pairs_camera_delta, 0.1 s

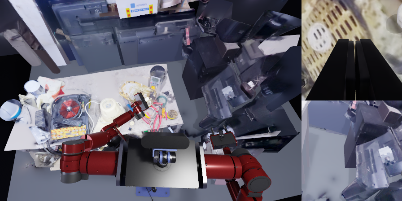R 482 200 1173, 1 -66 75, 95 -22 -20, 78. L -49 -2 1462, 26 -13 96, 46 89 0, 1. Camera 1392, 1 -46 -89

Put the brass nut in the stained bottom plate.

R: grip=-1 | L: position x=+0 y=-3 z=+4 rotation rx=+0.0 ry=+0.0 rz=-0.1 grip=-1
